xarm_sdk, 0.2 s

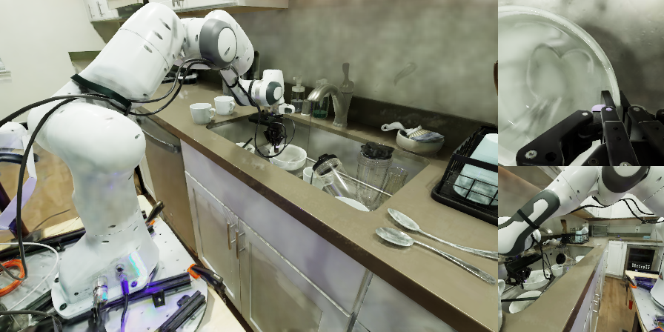R 701 200 -133, 1 -10 -99, 0 99 -10, 9. Camera -27 -498 352, 55 67 -49, 77 -64 -1
arm.set_servo_cartesian([701.3, 199.7, -132.7, -174.2, 0.6, 180.0])
arm.set_gripper_position(84)

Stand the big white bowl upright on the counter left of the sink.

arm.set_servo_cartesian([684.7, 210.9, -32.0, -173.5, -0.2, 183.7])
arm.set_gripper_position(0)
